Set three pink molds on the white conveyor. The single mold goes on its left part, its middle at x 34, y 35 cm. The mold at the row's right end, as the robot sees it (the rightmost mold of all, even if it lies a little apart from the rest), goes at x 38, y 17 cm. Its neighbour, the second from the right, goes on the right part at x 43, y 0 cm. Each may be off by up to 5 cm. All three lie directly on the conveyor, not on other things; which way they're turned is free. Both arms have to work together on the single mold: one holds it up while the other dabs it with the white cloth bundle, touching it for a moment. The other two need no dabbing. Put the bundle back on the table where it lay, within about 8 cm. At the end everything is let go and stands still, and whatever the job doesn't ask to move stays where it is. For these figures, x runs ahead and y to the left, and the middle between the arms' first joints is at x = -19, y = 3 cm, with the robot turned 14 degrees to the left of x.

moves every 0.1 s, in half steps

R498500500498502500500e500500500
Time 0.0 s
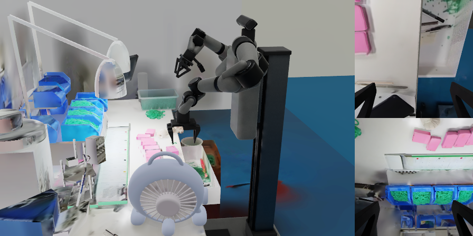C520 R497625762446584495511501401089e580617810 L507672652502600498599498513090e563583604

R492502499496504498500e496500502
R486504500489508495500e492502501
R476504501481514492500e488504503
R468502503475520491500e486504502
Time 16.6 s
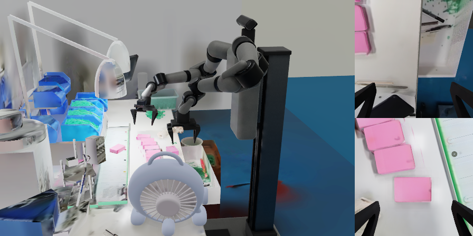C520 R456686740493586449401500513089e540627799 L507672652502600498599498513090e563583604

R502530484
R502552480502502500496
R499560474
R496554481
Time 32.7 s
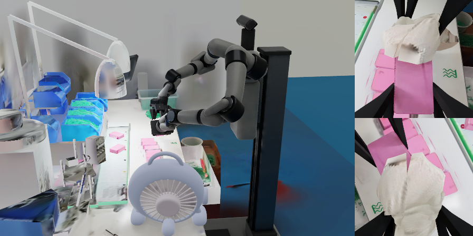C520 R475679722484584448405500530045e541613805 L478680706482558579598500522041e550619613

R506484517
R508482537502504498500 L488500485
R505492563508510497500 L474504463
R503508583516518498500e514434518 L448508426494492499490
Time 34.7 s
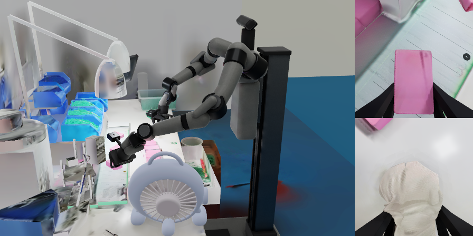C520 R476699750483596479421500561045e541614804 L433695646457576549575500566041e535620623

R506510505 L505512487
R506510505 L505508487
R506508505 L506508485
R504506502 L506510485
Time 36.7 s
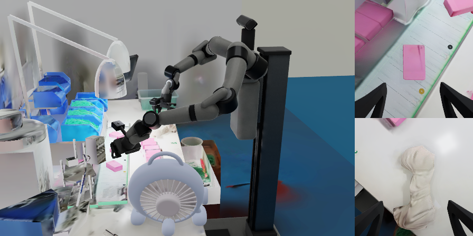C520 R481684753486596478420502560079e544600809 L440678636456576548575501567064e544610612

R493482507 L534486461
R491488505 L520500484
R492490503 L510506497
R492490501 L505508507
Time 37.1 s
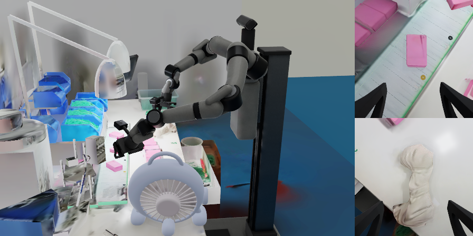C520 R481683754486597478420502560079e544599809 L442676632456576547574502567064e548607609

R490490501 L505506507
R492492501 L505506507
R496494502 L503506506
L502504502
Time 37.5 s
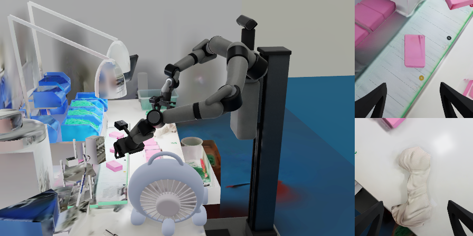C520 R480682753485596478420501561079e544599809 L443677633456576547574501567064e548607609

hold
hold
hold
hold
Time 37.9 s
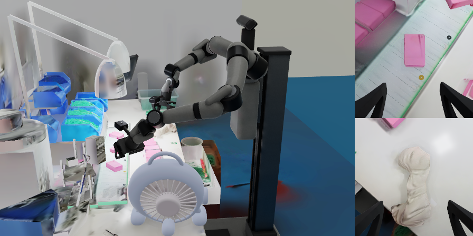C520 R480682754484596478420501561079e544598809 L443677633456577547574501567064e548607609

hold
hold
hold
hold
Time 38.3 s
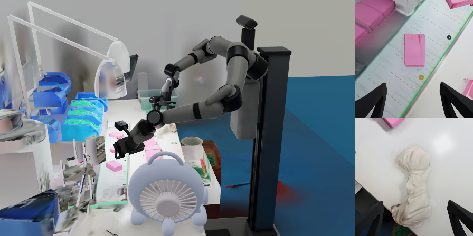C520 R480682754484596478420501561079e544598809 L443677633456577547574501567064e548607609

hold
hold
hold
hold
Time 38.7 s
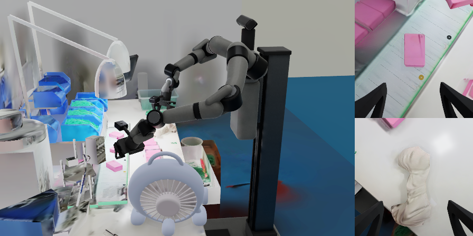C520 R480682754484596478420501561079e544598809 L443677633456577547574501567064e548607609

hold
hold
hold
hold
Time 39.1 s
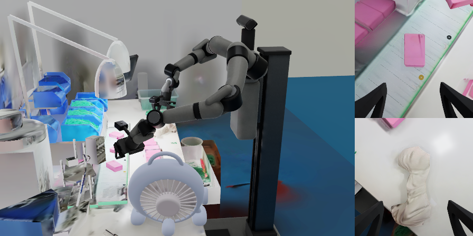C520 R480682754484596478420501561079e544598809 L443677633456577547574501567064e548607609

done
